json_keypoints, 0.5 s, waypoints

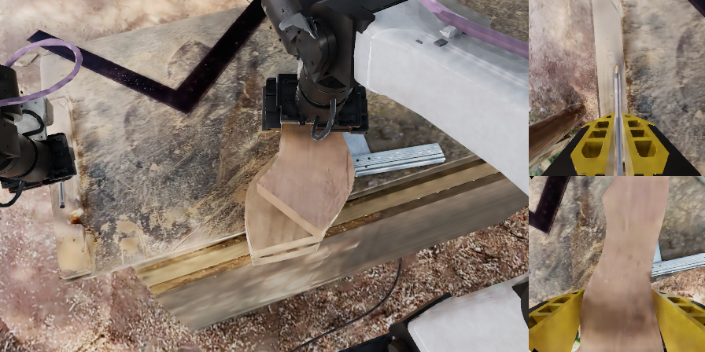R 327 -199 145, 31 -11 -94, -33 -94 0, 81. L 431 183 45, 41 -4 -91, -4 -100 3, 6. Camera 29 -23 595, 45 -17 -87, -32 -95 1
{"right": {"points": [289.4, -185.3, 257.8, 343.7, -150.9, 144.6, 310.2, -246.3, 144.6]}, "left": {"points": [381.9, 187.7, 154.8, 430.3, 169.8, 45.6, 431.3, 196.0, 44.9]}}

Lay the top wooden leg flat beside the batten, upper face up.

{"right": {"points": [289.5, -185.3, 257.9, 336.9, -170.2, 144.6, 317.0, -227.0, 144.7]}, "left": {"points": [381.9, 192.2, 138.6, 432.7, 182.4, 29.9, 432.7, 202.4, 29.9]}}
